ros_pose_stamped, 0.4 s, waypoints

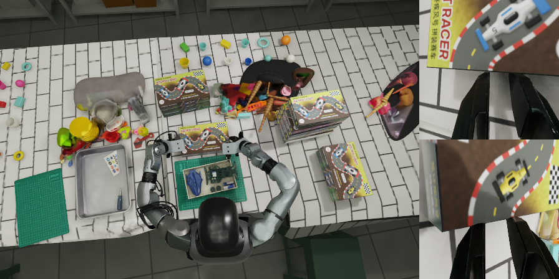R 395 -75 34, 50 41 -76, 82 5 57, 17. L 391 167 24, 41 -50 -77, -91 -14 -39, 17. Camera 73 41 1074, 30 -2 -95, -3 -100 1
right_pose: {position: {x: 0.3953, y: -0.0752, z: 0.0343}, orientation: {x: 0.600, y: 0.721, z: 0.339, w: 0.065}}
right_gripper: {position: 0.0173}
left_pose: {position: {x: 0.3908, y: 0.1667, z: 0.0244}, orientation: {x: 0.673, y: -0.656, z: 0.339, w: 0.038}}
left_gripper: {position: 0.0166}

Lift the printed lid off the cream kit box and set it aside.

right_pose: {position: {x: 0.3920, y: -0.0629, z: 0.0341}, orientation: {x: 0.578, y: 0.733, z: 0.354, w: 0.050}}
right_gripper: {position: 0.0168}
left_pose: {position: {x: 0.3928, y: 0.1568, z: 0.0272}, orientation: {x: 0.655, y: -0.668, z: 0.350, w: 0.042}}
left_gripper: {position: 0.0168}
